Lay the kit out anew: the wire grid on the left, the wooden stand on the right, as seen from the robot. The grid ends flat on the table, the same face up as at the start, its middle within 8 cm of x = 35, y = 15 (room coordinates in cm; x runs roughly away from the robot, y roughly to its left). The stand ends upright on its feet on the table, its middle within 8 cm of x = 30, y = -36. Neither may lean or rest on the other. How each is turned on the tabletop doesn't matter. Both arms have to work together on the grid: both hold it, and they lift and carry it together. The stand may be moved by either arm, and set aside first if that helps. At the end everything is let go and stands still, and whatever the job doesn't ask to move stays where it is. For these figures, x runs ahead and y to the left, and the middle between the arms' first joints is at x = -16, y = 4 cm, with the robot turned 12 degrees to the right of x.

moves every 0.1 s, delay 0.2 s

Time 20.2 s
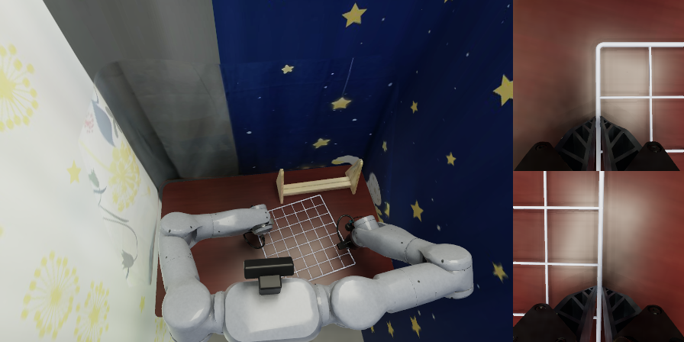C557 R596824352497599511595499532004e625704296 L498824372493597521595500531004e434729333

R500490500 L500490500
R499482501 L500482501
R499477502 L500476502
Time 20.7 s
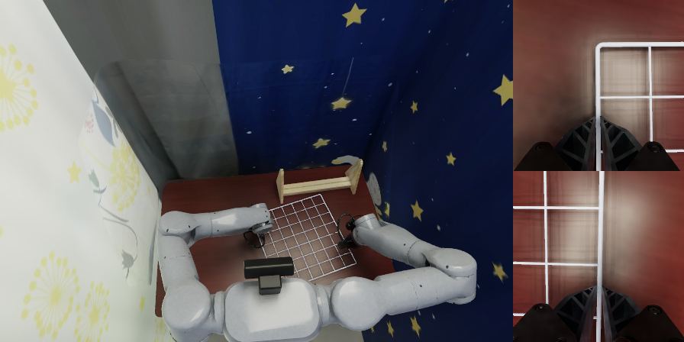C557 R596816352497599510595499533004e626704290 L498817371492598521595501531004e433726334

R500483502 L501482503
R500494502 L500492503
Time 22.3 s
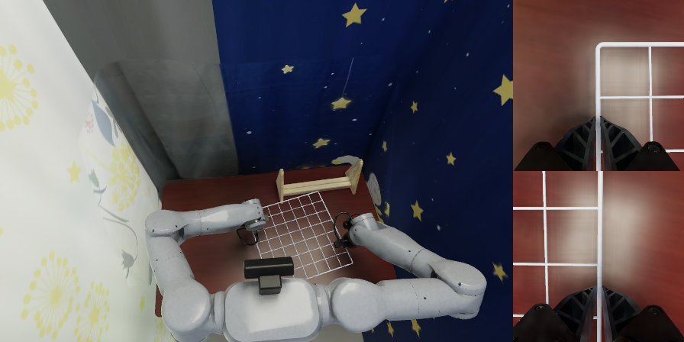C557 R585810347497599512596499527004e627705285 L488811370494597522596500527004e422721330

R467500483499503500497 L471500496500503500497
R466500482499502500497 L471500496500504500497
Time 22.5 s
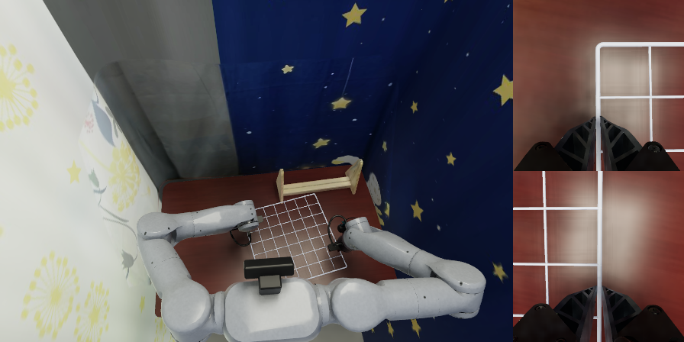C557 R581810344498599512597499525004e626705287 L484811369495597522597500526004e418719328

R466500483499502500497 L471500498500504500497
R466500483499502500497 L471500498500504500497
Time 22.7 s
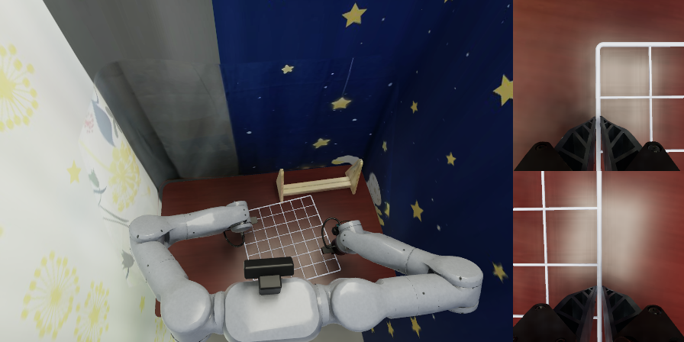C557 R573810341498599512598499521004e626704291 L476811369495597523598499522004e413718324

R465500484499502500497 L471500499500504501497
R465501484499502500497 L471501499499504501497
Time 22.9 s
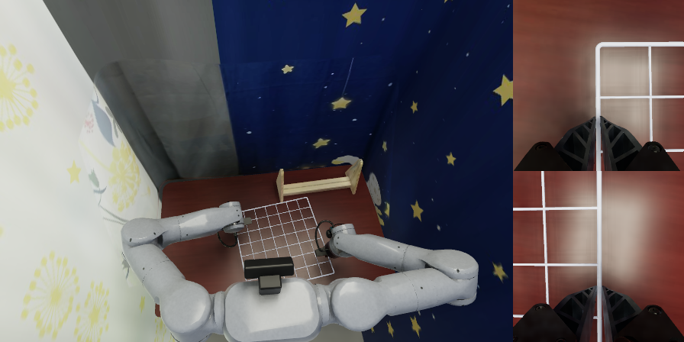C557 R566810338499599512598499518004e624703297 L471810369496597523598499519004e409716321

R465500485500502500497 L471501501499504500497
R464500486500502500497 L471500501500504500497
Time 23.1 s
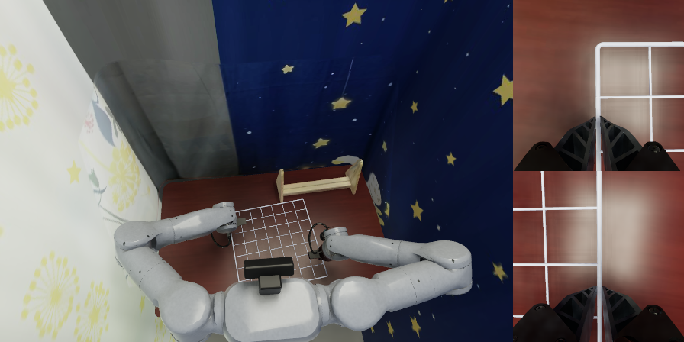C557 R560810335499599513599499515004e622703304 L465810369496597523599500516004e406715318

R463500488499502501497 L470500503500504500497
R463501491499502501497 L469501504500503500497e486500482
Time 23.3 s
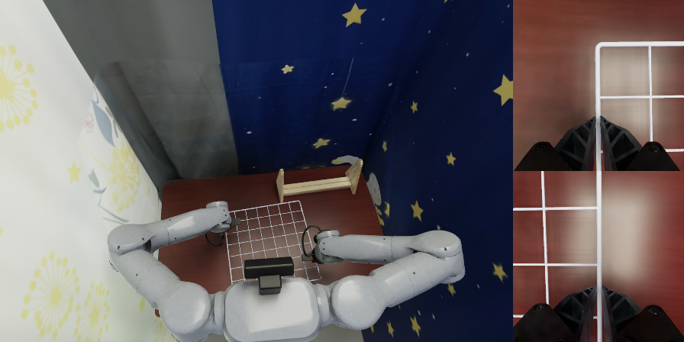C557 R555810334499599513599499513004e619703309 L461810370497597523599500514004e403714316

R462501496 L468501508500502500497e488501483
R462501499499500500497 L467502508499502500497
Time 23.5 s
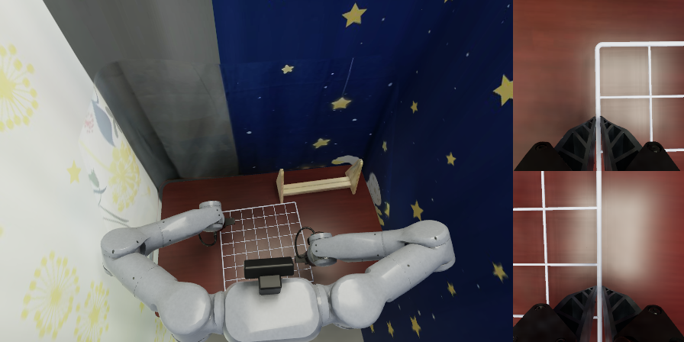C557 R546810332499599513600500510004e614705319 L453810371498597523599500511004e400713311

R463500505 L467501512
R464500509500500500497 L467500514
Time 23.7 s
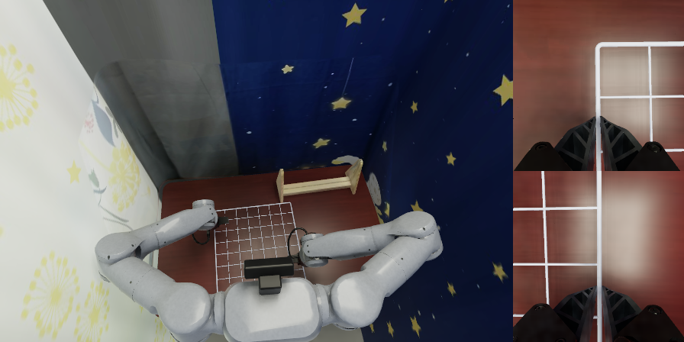C557 R540810332499599512600500509004e609706324 L449810372498597523600499509004e398713309

R465501513 L468500516
R466501516 L468501517
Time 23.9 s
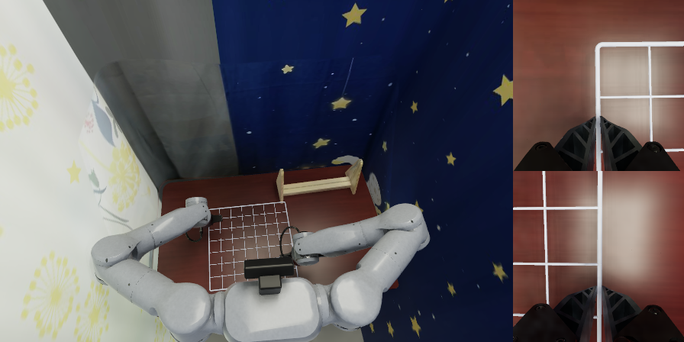C557 R534809334499599512600500508004e603708330 L442810375499597523600499509004e397712308

R469501519 L470501519
R470500521500498500497 L470500520
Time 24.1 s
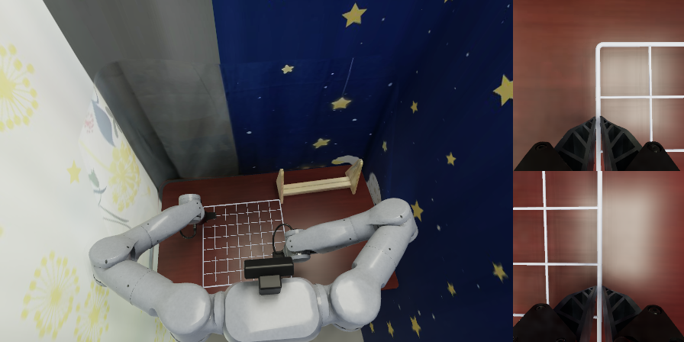C557 R526810338499599512600500508004e596709336 L435810380499597523600499509004e397711307

R472500524 L472500521
R474501525500498500497 L473500521500498501497e504505505
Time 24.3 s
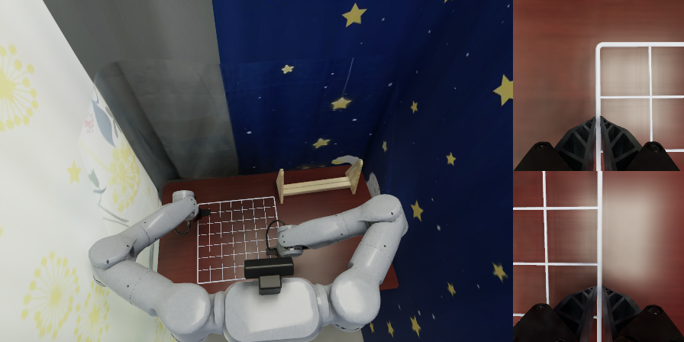C557 R522809342499599512600500509004e592710338 L430810383499597523600499509004e397711307

R475502526 L474501521e505506506
R476502526500498500497 L474504519500498500497
